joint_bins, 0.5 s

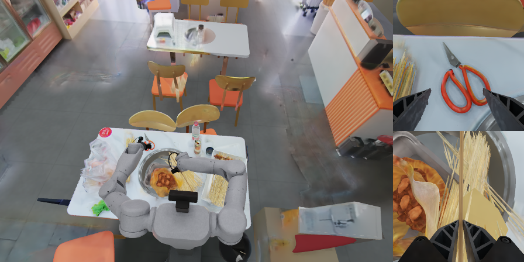R joints -16 -76 -15 -84 128 38 -49, 410 74 81, 21 16 -97, 58 -82 -1, 4. L joints 53 -47 -45 -61 -65 35 11, 597 367 66, 64 3 -76, 4 -100 -1, 71. Camera -169 -43 1407, 57 2 -82, 7 -100 3

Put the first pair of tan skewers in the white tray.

134 175 129 70 143 99 97 0 134 108 126 108 124 127 165 167
